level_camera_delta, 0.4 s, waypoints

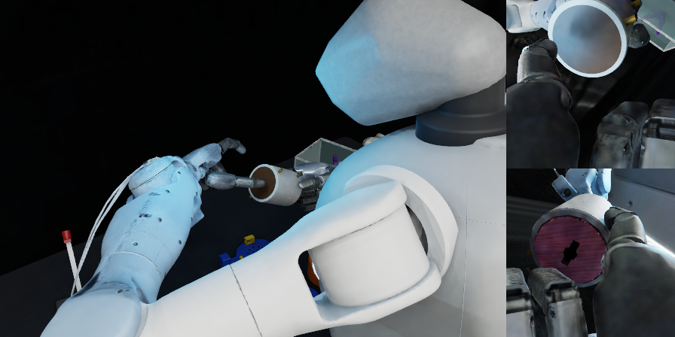R 71 573 790, -57 -11 -82, 76 -44 -47, 73, tips -63 -51 200, -63 -138 201, -27 -76 98, -7 -80 92, 11 -87 83. L -14 513 765, 74 59 33, -36 -7 93, 93, tips -63 45 198, -65 154 197, -22 76 100, -3 78 94, 16 85 83. Camera 797, 0 55 84, 100 0 0

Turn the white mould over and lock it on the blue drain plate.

R490520494553459498484t500500500i500501500l500500500 L500500500500500499502t500500500i500500500
